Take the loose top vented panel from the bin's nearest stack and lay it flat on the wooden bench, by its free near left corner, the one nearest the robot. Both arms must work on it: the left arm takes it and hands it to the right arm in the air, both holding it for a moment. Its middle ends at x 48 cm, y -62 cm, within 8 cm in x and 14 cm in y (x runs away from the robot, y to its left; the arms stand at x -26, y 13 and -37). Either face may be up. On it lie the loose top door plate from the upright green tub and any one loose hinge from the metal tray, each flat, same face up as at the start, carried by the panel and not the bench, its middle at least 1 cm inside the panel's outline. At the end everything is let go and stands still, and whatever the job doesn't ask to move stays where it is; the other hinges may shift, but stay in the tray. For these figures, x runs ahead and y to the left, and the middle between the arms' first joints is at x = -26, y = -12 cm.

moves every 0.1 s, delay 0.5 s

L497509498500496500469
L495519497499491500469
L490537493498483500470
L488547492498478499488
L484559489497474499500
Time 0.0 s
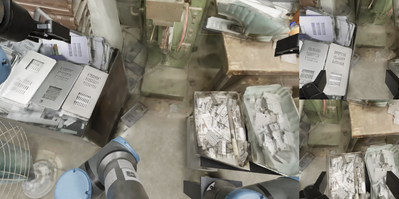C566 R589588319507588546599499487087 L432584334504587549600500492088

L483562489497472499500
L482565488497470499500
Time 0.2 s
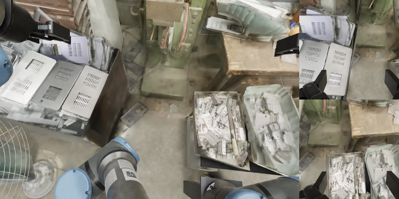C566 R589588319507588546599499487087 L431586334503587549600500494078

L483564488497470499500
L483565488497470499500
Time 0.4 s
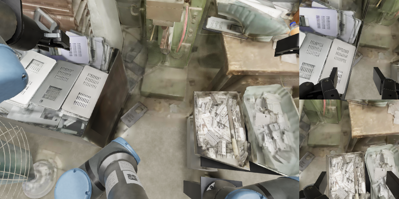C566 R589588319507588546599499487087 L430592333498588548600500505056

L483566488497470499500
L482566488497470500500
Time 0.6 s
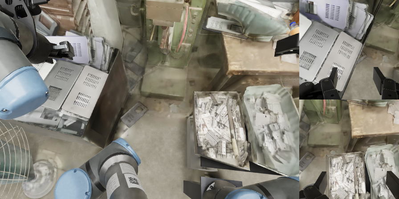C566 R589588319507588546599499487087 L427603331491589545598499522056

L483565487497471499500
L483566487496471499500
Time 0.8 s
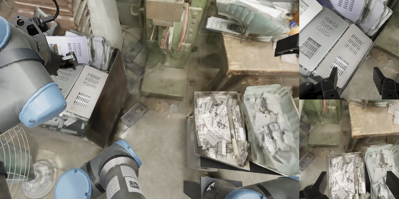C566 R589588319507588546599499487087 L423615329483590541592499540056

L483566487497470499500
L484560489497472500500
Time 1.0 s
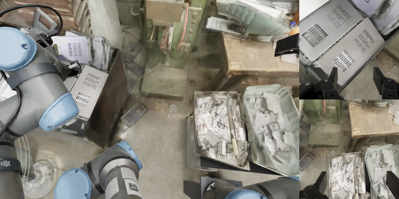C566 R589588319507588546599499487087 L420627327476591535582499557056

L486555489497475499500
L490540492498482499500
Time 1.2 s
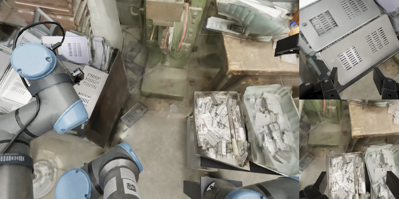C566 R589588319507588546599499487087 L417639324470591529570500571056

L493530494498487499500
L496513498500494500500
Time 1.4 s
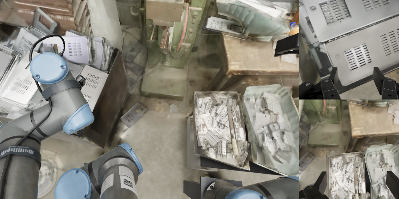C566 R589588319507588546599499487087 L414651322467592521556501583056

L498506499
hold
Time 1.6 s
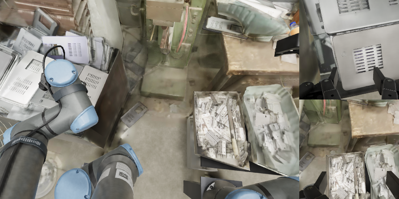C566 R589588319507588546599499487087 L411662320464592513540503591056

hold
hold
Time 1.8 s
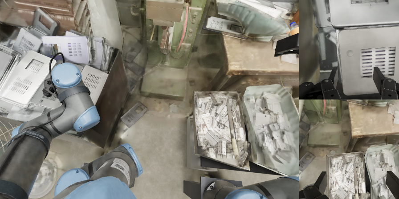C566 R589588319507588546599499487087 L409669318464593508530504595056

L497506501499499500500
L494511501
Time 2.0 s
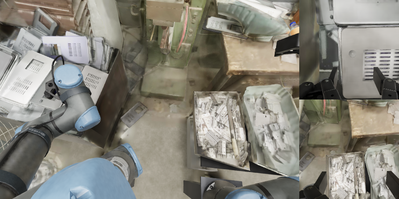C566 R589588319507588546599499487087 L409671318463593506526504596056

L493514501
L494511500
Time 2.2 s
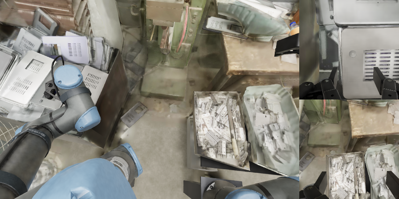C566 R589588319507588546599499487087 L409671318463593506526504596056

L497510500
L497509500
L498505500499500500460
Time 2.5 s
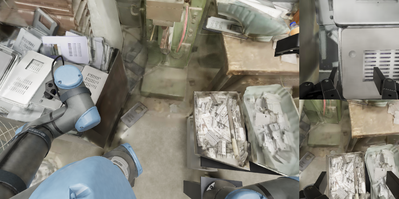C566 R589588319507588546599499487087 L408672318463593506526504596056

L499502500499500500460
L500500500500500500460
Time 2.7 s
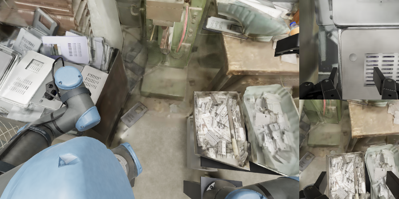C566 R589588319507588546599499487087 L407675318463593505525505597056

L500500500500500500463
L500500500500500500466
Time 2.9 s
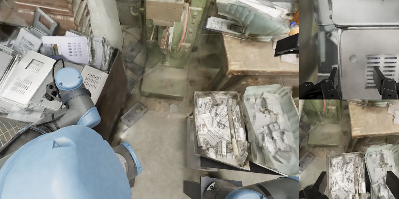C566 R589588319507588546599499487087 L406676318463593505525505597056

L500500500500500500465
L500500500500500500466
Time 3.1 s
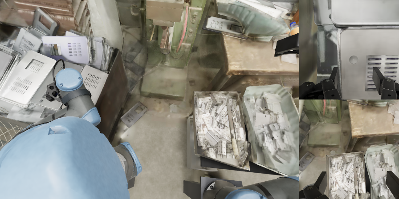C566 R589588319507588546599499487087 L406677318463593505525505597046

hold
hold
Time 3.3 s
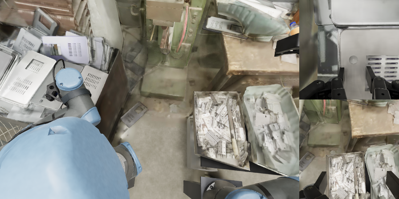C566 R589588319507588546599499487087 L406677318463593505525505597035

R496501500501498501468 L502493500
R492502499502496501468 L503486500
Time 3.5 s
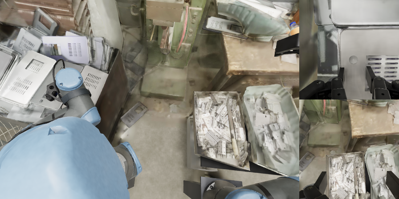C566 R589588319507588546599499487087 L406677318463593504526506597035

R486504499503494502469 L503469500
R483504498504493502485 L501459500
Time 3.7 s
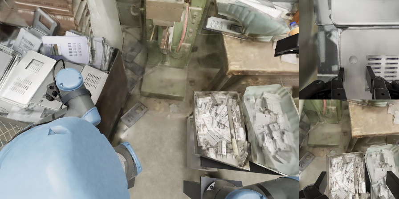C566 R589588319507588546599499487087 L406677318463593504525505597035

R478506498505491503500 L503449500499498499490
R474506498506489503500 L505447500497497498490
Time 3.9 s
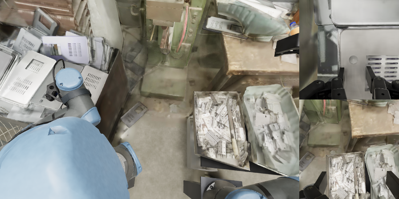C566 R589588319507588546599499487087 L406677318463593504525506597035

R469508498506487504500 L514441499492493495490
R467508497507486504500 L522437497487491492490
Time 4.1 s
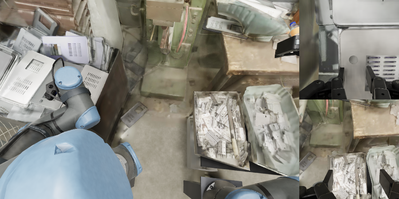C566 R587588319505588548600500490064 L407674318464593504525506597035

R465510496508485504500 L529434497483488490490
R464509496508485504500 L531435496482487489490
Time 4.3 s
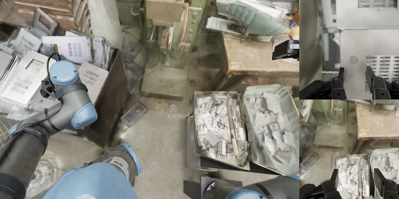C566 R584589318501586550600502495056 L407667318464593504525506597035

R464509497508485505500 L535443498480485487490
R464509497508485505500 L538449499478484486490
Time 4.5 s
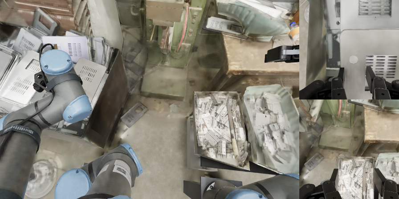C566 R579591318496584553600504502056 L408657318466594500523508597035

R464510496508485505500 L540461502477483485490
R464509496508485504500 L539468503477483486490
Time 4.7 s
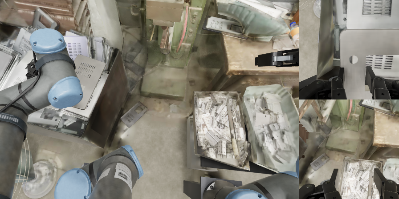C566 R573592318489582556599506511056 L413645317471595490517516597035

R464509496508485504500 L539477504478483486490
R464509496508485504500 L539480505477484486490
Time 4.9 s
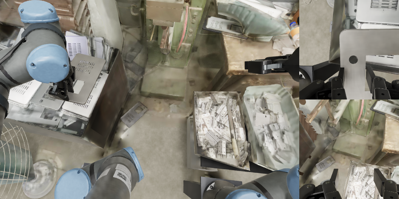C566 R566594317481578559598508521056 L419634316479595476511526596035

R464509496507485505500 L539485506478484485490
R464509496507485505500 L539487507477484485490
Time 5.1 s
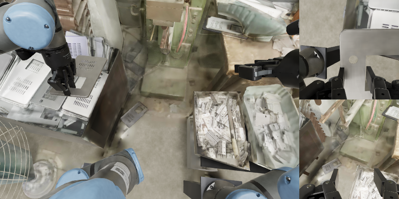C566 R560596316473575561595510530056 L426625316492592461504539592035

R464509496508485505500 L539489507478483485490
R464510496508484504500 L539489507477483486490
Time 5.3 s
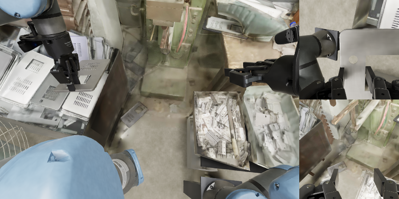C566 R553597316465571562591510539056 L433619317505585448498552585035

R464510496508485504500 L539489507477484486490
R464510496507485504500 L539489508477484486490
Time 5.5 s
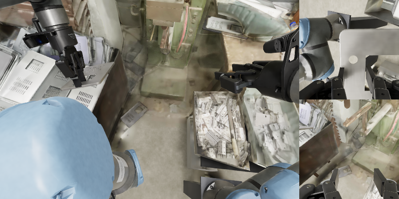C566 R547599315458567561587511548056 L440616318518576438495564577035

R464510495508485505500 L539489508477484485490
R464510496508484505500 L538488508477483485490
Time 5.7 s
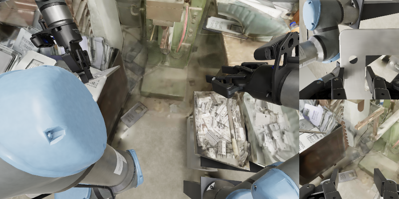C566 R540600314450562560582511557056 L447614319532564430495575566035

R465510496508485504500 L538489508477483485490
R466509496507486504500 L538489508477483486490
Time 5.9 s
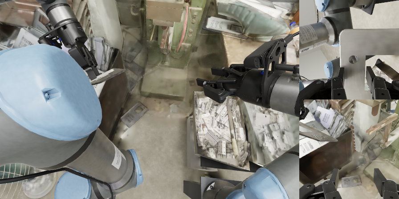C566 R534602313442558558575510565056 L454612320545550426495584554035

R470508496506487504500 L538489508477484486490
R472508496506488503500 L538489508477484486490
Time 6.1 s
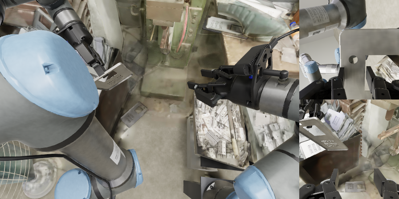C566 R527603312435553555569509572056 L461610321556535425499591541035

R478507497505491502500 L538489509478484485490
R482505497504493502500 L538489509478484485490
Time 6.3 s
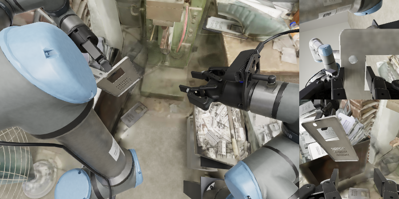C566 R521605312429548551561507579056 L468608323567518428504596528035

R488504498502495502500 L530491507482487488490
R489504498502495501500 L523494505486490491490
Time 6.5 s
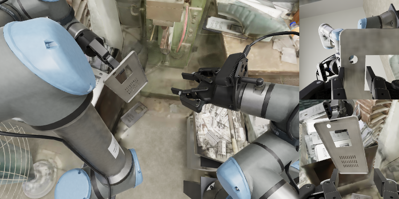C566 R515606311423544547554504584056 L475606324575502434510598514035

R494503499501497501500 L511497503493495496490
R497501500 L506499501497498498490
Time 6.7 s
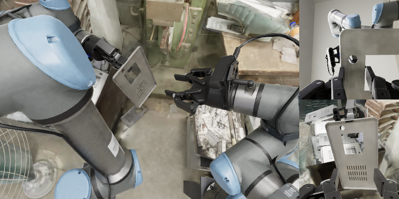C566 R510608310419541542547502588056 L482603326581486443519598502035

hold
hold
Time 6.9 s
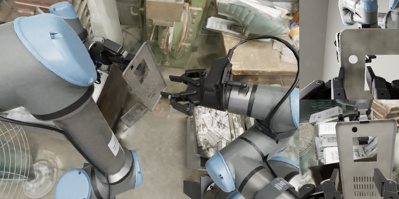C566 R507608310417539540544501590056 L489601328584471454528596491035

hold
hold
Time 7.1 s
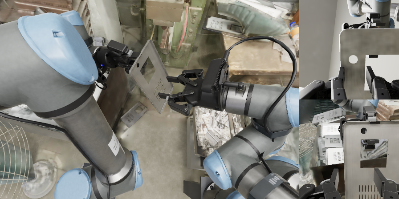C566 R506609310416538538541500591056 L492600328585464461533593486035

R490505504
R481511508500501499500
